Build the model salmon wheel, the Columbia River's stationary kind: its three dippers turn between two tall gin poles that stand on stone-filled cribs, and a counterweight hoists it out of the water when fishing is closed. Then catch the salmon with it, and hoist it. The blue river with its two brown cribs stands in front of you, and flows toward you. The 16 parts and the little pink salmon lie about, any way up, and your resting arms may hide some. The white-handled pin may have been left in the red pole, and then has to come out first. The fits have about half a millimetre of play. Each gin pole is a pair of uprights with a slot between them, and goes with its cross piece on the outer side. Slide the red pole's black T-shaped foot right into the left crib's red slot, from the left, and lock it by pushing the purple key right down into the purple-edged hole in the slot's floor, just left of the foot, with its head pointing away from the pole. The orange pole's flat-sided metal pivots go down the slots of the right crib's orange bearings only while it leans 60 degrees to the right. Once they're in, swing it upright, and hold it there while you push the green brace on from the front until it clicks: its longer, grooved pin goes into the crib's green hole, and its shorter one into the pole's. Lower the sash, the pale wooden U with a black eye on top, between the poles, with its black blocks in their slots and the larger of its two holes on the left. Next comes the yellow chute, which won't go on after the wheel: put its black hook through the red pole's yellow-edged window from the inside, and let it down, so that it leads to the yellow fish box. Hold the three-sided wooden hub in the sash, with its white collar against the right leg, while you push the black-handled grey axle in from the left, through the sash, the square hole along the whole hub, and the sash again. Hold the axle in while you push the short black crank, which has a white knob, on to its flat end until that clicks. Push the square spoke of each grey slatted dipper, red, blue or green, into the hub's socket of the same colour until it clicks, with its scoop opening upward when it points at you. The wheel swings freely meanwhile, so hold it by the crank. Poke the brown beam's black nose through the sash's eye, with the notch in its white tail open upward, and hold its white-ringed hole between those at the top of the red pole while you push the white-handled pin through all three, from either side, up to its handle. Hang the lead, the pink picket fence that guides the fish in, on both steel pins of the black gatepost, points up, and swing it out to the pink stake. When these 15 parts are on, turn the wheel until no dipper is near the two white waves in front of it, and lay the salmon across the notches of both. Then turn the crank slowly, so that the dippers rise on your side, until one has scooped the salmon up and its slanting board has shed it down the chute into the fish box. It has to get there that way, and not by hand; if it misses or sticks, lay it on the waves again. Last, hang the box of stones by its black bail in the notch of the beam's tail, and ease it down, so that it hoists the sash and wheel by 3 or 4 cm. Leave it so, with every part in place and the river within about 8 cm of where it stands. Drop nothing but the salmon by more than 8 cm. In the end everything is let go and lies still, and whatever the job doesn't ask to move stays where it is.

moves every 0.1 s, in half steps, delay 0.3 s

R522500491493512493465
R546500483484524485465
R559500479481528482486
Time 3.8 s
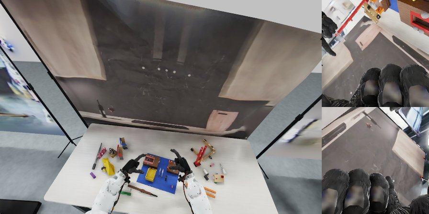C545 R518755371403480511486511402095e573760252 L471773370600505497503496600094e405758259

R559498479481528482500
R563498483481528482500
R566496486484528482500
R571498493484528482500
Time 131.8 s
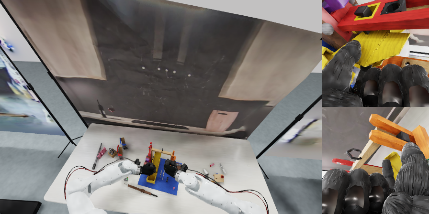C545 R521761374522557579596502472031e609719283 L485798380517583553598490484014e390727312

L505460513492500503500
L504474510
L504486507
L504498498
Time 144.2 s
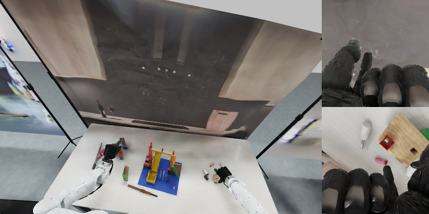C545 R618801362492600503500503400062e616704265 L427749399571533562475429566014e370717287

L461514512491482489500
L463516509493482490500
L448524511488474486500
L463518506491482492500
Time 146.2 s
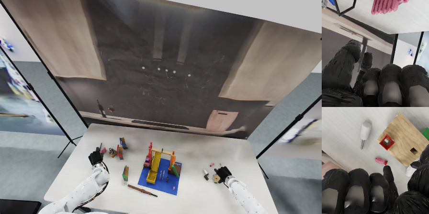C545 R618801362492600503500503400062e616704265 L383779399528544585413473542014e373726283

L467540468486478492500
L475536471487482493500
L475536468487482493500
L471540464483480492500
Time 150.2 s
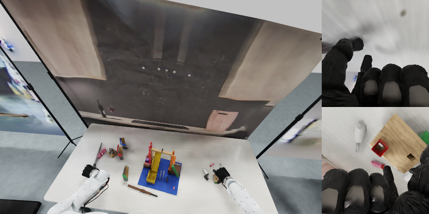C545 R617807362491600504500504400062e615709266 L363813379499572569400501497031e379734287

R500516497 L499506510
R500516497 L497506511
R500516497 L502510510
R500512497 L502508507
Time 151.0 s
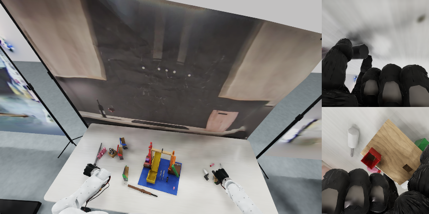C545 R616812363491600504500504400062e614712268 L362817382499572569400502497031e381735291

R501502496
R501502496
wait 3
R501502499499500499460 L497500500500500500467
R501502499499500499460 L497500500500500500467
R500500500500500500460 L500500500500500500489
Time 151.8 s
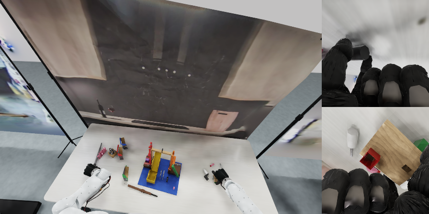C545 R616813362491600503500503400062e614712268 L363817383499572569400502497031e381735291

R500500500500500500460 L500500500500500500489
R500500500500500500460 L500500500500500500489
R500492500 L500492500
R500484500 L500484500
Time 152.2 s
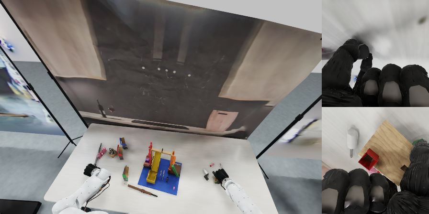C545 R616813362492600503500503400046e614712268 L363817383499572569400502497017e381735291

R501468501 L497466500
R502454504 L497454500
R503442506 L497446500
R502438504 L500444500
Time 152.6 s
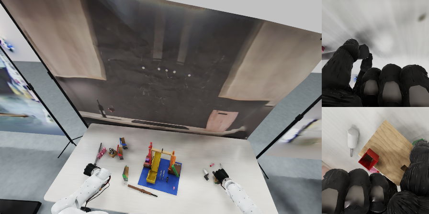C545 R616811361492600503500503400046e615711267 L363815383499573569400502497017e380734291

R502458504 L497464500e483474500
R500482506 L499484501e492484506
R499496504 L499496501
R499498504 L500496503
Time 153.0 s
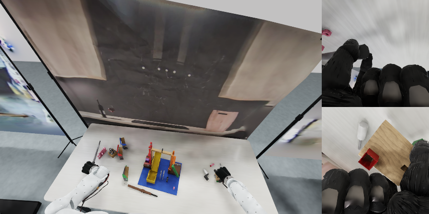C545 R616802362492600503500503400046e616705265 L363806382499573569400502497017e377729289

R499496504
R499496504
R500498503
R499498504
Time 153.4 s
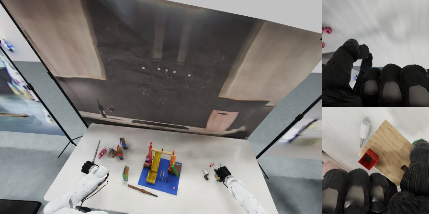C545 R616801362492600503500503400046e616704264 L363805383499573569400501497017e376727289

R499496504
R499496504
R500498503
R500498503
R499496504
R499498504
R500498503
R500498503
R500498503
R500498503
R499498504
R499498504
R499498501
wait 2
Re500492508
Re500484517
R503496503e500478523
R504492507e501476525
R503490508e499472530
R500492508e498466540
R503492508e494452552
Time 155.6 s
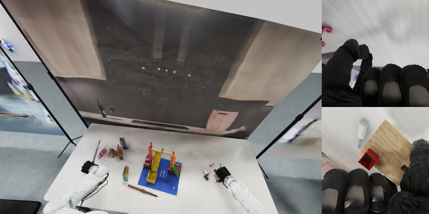C545 R616801361491600502500502400046e616701267 L363804383499572569400501497017e376727289

R504490507e489444564
R511490505e485440571
R514490503e480442573
R510492501498496493490e476454566
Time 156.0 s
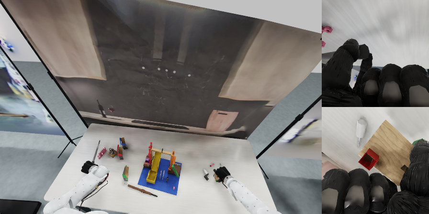C545 R615802362490599503499503400046e616696273 L363804383499572569400501497017e376727289

R504498498
hold
hold
hold
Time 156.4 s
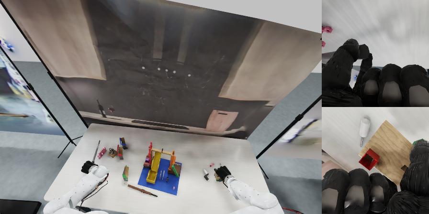C545 R616800362491600503500503400046e613687285 L363804383499572569400501497017e376727289

hold
R473474488500488492490 L499480507504514504490
R447450474501476482490 L498458517509528508490
R431436470502470480490 L492448517510534510490
R434434467502470480490 L492450517510536510490
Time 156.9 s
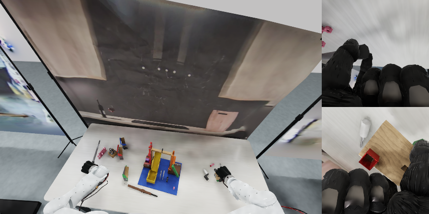C545 R616800361494600502502502400046e612685286 L363804383500572569400501499017e375726289

R440438470502472480490 L493458516509532508490
R447446471501474482490 L496466513507528507490
R458458477500480486490 L497476509506522506490
R457462478498480484490 L499480510507522507490
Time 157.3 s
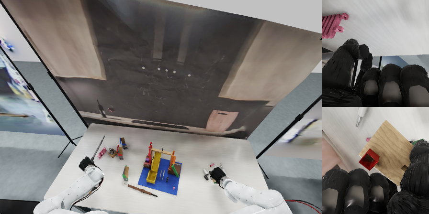C545 R603789355508600504523502403046e609672284 L362794387514567573403495523017e370718286

R450460477501476482490 L505482513509526508490
R457468481500480486490 L500488508504520507490
R456474483498478484490 L502492510506522508490
R446472484501472479490 L509490517509530508490
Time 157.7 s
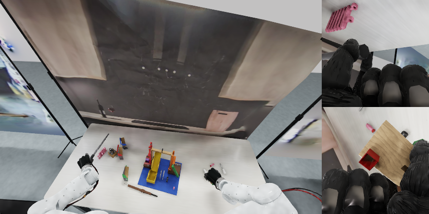C545 R594780350519598506538499408046e603660286 L363788391525563574409489540017e368713283

R433476486501468479490 L513498515509534508490
R432482490501468479490 L513502515510534510490
R433490494500468477490 L519506515510532510490
R433494494500468477490 L526506516510532510490
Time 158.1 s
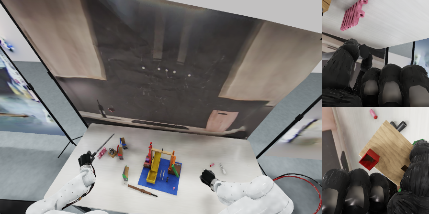C545 R584774347530595511553493416046e595651290 L366786394536560571420482557017e367711283

R431498497500468477490 L532504519510534510490
R431502497500468477490 L533504520511534508490
R431504500500466477490 L539504520511532508490
R432504499500466477490 L543504519510532510490
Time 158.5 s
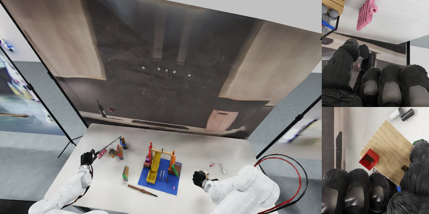C545 R571772346542589520568483429046e584646298 L372786397550558565438472573017e368714284

R432502499500466477490 L549504519511534508490
R429502499498468479490 L550502520511534508490
R432502499500468477490 L554504521510534510490
R431502500500466477490 L558502523511534508490
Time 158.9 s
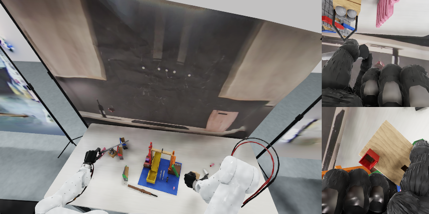C545 R558772347550581530579471446046e571644306 L381786401562556555460462584017e371718288

R432504499500466477490 L564500523510532507490
R432502501501466479490 L568502521510532507490
R458502498501480487490 L543500516507520504490
R459500502501480487490 L543500516507518504490
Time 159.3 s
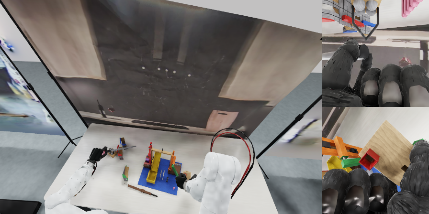C545 R545772347555572542583458464046e557643311 L393786404571557542485454587017e376723295

R451502505500476483490 L555500514509526508490
R458500507500480486490 L551500513507522504490
R456498511503480486490 L548500516507520504490e540522533
R451498514501476482490 L558502517509526508490
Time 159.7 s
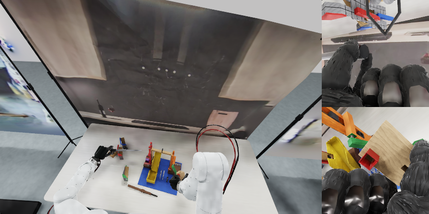C545 R536772347555566551583449478046e546643312 L404786407575558532503449586017e382727302

R456498514501480487490 L550498517509520503490
R454498519503478486490 L520498511504506501490
R445500522502472480490 L500502503
R431498531501466479490e472508501
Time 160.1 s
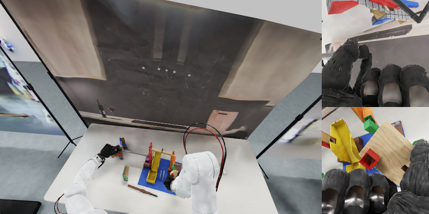C545 R527772348553560559579440490046e537643311 L415786409578559522519445581017e389730309

R433498535502466477490e485510505
R432498540502470480490
R430500538502470480490
R436500541502470480490e485518513
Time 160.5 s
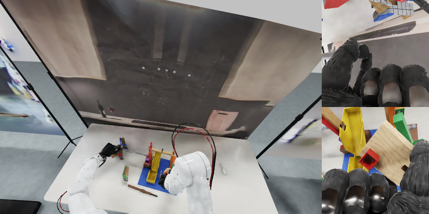C545 R517772353549552570570428505046e530644311 L416786410578559521521444580017e392731311

R446500539501472482490e505522521
R458502529500482489490
R474502530500490494490
R486504529501492496490e522520524
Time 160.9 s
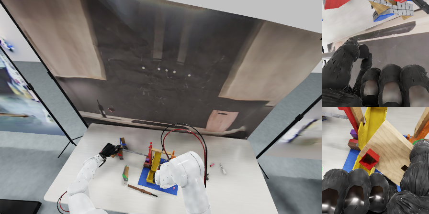C545 R505772361540545580555418518046e525647312 L416786410578559521521444580017e392731311

R494504530501494496490e533520529
R493506521499498499490
R492504517500498500490
R495502517501496499490e520514517
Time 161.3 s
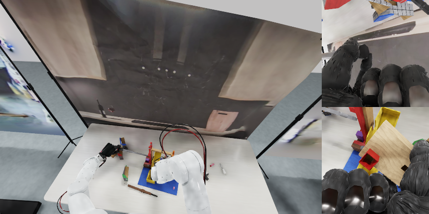C545 R501772367535542584548415522046e527650315 L416786410578559521521444580017e392731311

R499504516e524516518
R496504516499498499490
R495504514
R497500511
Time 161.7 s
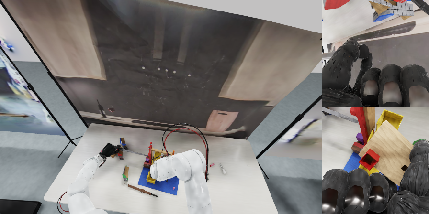C545 R500773370533542585547415524046e530652318 L416786410578559521521444580017e392731311

R502502504e511506508
Re513506507
hold
hold
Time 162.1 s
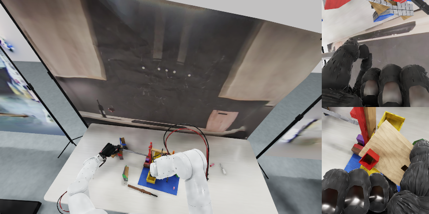C545 R499774372533542585546415525046e531654320 L416786410578559521521444580017e392731311

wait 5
R511510505497494486490 L503500500
R521522509492486473490 L507500498
R529530514489484468490 L510500496
R530530515488486469490e488532516 L508500494
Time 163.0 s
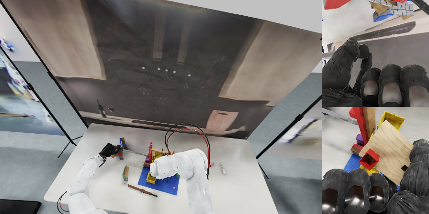C545 R499774373533542585544414525046e532655320 L416786410578559521521444580017e391731311

R530532523489486471490e498540523 L507500496
R527536523490490476490 L508500497
R519526518494494483490 L506500497
R513518518497496492490e512526517 L506498497
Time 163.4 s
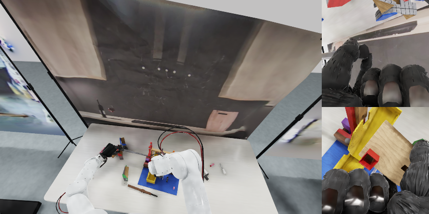C545 R505779375532541585521409536046e527659322 L418786410578559521521444580017e390731310

R510514521498496496490e526526519 L504498498
R512514520 L504500498
R506510511 L503500497
R507508510 L503500497
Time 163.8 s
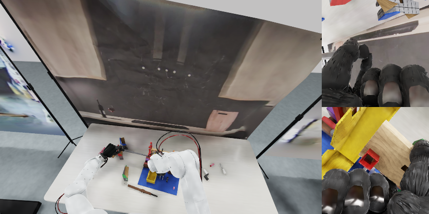C545 R508783380532541586510409540046e527665325 L419786409578559521521444580017e389730309

R507508510e520516511 L503500500
R507508513e524518512 L503500500
R504508510 L504500498
R504508510 L504500498
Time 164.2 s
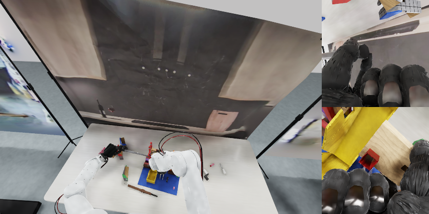C545 R510785383532541586509409540046e529668327 L420786409578559521521444580017e388730308

R503506508
R504504504
Re510506504
Re510506504
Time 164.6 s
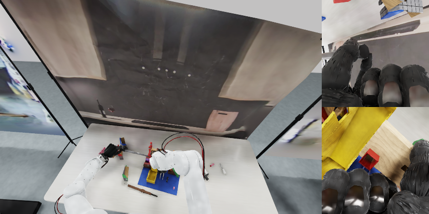C545 R510786385532541586510409540046e532670328 L421786409578559521521444580017e388730308

hold
hold
hold
hold
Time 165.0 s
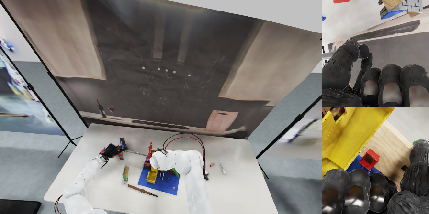C545 R511787386532541586510409540046e533671329 L421786409578559521521444580017e388730308

L507500498
L511498497497502500490
R503500500 L514498497
L513496498
L516496498
Re516506504 L514498497
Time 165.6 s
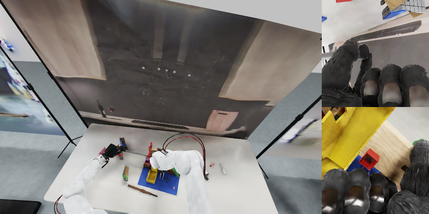C545 R511787385532541585510409540046e533671329 L422786408578560520521445581017e388730308

Re520506505 L513500495
R500502497497500503490 L513500495
L513500495
L514500497
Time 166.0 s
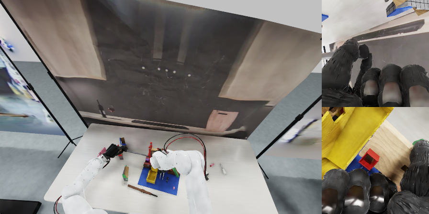C545 R511787386532541586509409540046e535672329 L425786408578560520521445581017e387729307

L515500495
L514500497
L513500495
L514500497
